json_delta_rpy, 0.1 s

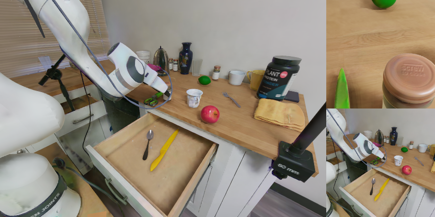R 589 44 63, 67 -16 -72, -22 -98 1, 80. Camera 72 -375 376, 66 54 -53, 63 -78 -1

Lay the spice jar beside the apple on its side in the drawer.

{"arm": {"position": {"x": 3.7, "y": -0.7, "z": -3.7}, "rotation": {"roll": -0.1, "pitch": -0.1, "yaw": 0.1}}}
